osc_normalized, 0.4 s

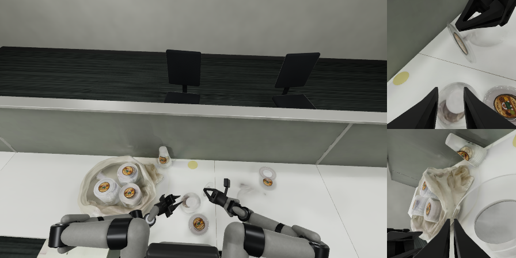R 380 -76 219, 58 78 -25, 26 -46 -85, 4. L 322 59 212, 57 -77 -30, -82 -52 -22, 28. Camera -101 -22 1197, 69 3 -72, 6 -100 2

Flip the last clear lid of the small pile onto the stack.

[0.168, 0.264, 0.181, 0.384, 0.451, -0.310, 1.00, 0.177, -0.049, 0.034, -0.348, 0.363, 0.352, 0.34]
